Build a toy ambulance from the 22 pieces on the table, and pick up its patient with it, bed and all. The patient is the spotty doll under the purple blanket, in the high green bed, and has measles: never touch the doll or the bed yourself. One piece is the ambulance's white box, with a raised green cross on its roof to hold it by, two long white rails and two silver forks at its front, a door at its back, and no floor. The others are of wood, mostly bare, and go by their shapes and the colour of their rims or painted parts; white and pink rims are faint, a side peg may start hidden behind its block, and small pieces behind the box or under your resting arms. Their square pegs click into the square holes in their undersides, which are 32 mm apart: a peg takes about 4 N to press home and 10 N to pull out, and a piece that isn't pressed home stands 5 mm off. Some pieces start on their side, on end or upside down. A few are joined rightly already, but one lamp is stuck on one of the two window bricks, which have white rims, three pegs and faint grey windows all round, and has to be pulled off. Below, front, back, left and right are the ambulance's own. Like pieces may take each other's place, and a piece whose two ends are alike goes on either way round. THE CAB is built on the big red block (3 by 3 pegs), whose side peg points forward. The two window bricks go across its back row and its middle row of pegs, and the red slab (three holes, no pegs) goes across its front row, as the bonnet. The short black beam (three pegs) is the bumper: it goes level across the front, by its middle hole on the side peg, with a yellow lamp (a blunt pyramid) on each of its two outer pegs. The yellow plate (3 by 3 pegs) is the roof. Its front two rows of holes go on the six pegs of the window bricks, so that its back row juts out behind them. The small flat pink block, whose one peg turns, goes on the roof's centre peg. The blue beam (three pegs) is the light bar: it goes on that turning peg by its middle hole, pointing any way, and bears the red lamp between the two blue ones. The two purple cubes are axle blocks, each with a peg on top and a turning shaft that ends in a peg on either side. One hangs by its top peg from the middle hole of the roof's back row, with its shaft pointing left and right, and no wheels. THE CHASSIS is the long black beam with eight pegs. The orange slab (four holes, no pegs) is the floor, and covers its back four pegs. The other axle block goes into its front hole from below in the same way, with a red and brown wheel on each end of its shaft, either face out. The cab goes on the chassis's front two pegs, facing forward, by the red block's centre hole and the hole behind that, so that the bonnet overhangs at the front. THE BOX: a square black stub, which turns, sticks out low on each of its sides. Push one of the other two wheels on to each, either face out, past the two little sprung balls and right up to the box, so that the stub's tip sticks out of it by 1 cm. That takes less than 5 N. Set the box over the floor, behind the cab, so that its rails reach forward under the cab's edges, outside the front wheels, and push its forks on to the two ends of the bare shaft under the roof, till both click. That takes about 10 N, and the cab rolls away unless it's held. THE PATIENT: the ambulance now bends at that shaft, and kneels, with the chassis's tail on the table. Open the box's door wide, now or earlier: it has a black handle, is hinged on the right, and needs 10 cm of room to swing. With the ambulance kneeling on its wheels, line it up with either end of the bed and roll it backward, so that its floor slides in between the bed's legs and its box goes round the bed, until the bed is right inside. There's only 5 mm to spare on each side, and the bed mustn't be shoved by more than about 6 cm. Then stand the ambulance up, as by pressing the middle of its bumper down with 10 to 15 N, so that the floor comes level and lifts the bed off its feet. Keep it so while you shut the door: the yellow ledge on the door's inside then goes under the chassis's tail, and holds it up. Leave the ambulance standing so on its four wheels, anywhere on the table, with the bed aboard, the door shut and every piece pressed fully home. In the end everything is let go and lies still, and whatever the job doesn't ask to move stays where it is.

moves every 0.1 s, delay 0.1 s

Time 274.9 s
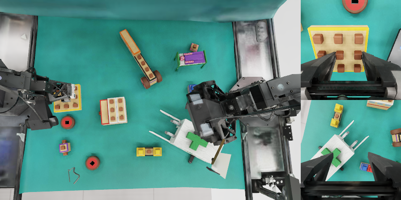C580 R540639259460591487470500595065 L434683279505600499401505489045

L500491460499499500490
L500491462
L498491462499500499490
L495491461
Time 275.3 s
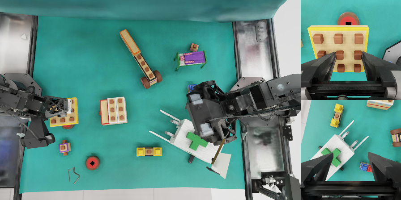C580 R540639259460591487470500595065 L432682267503600499401503486045

L494491462499500499490
L491492462499500500490
L490492463
L489492465
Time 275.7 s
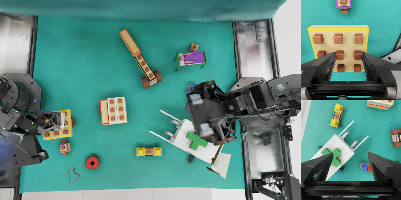C580 R540639259460591487470500595065 L427681255501600499401501484045

L495492475
L496499482499501499490
L496503486
L495505486499500499490
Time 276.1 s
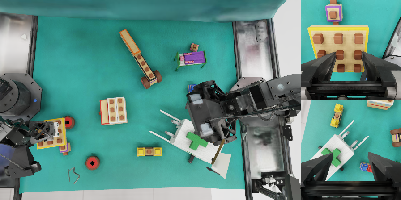C580 R540639259460591487470500595065 L423681250501600499401501484045

L493507489
L494506490500500500490
L495505492
L496504492
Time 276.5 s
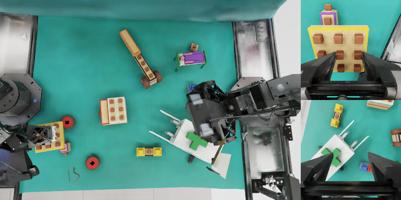C580 R540639259460591487470500595065 L421683247501600499401501483045

L498505494
L500506496
L501505497500500500490
L501503497
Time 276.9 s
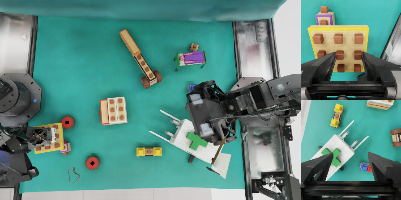C580 R540639259460591487470500595065 L420685246501600499401501483045

L501501497
L502499496
L501499497
L501499496
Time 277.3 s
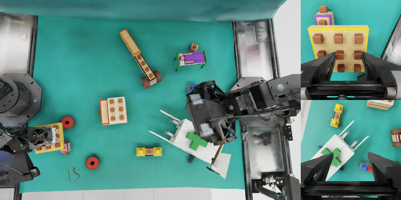C580 R540639259460591487470500595065 L420686246500600500402500483045

L502498497
L501499497
L501498498
L502498497
L501499498
L501499499
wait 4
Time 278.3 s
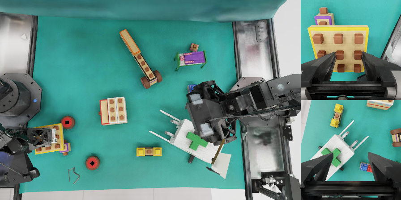C580 R540639259460591487470500595065 L420686245501600499401500483045

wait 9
L503498492499500499490
L507496485498500498490
L506498482
L504500483
L503501485
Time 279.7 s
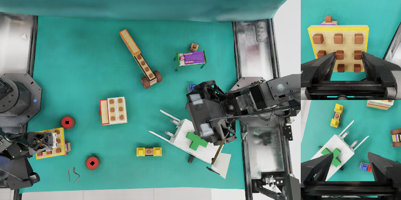C580 R540639259460591487470500595065 L422685241502600497402502482045

L503501485
L503501485
L502501486
L501501490
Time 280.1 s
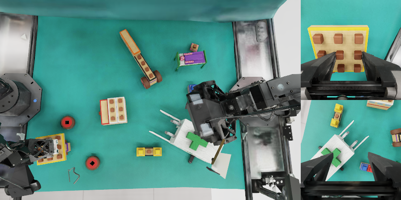C580 R540639259460591487470500595065 L423685235502600497402502482045

L500504496501501501490
L498506501
L497507503
L497507505501500501490
